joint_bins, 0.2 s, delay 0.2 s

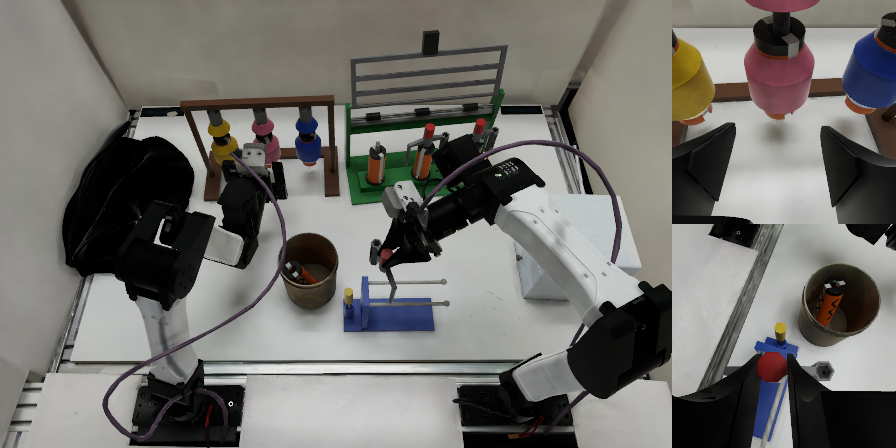R joints 27 82 77 -66 -64 -71, 190 -56 250, -27 87 -42, 95 31 3, 20. L joints -17 112 43 64 -13 -2, 487 193 105, 99 -7 -8, -7 -100 1, 73. Camera -178 14 954, 52 1 -85, 0 -100 -2

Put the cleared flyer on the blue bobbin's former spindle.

122 122 124 159 141 167 1 128 128 128 128 128 128 223
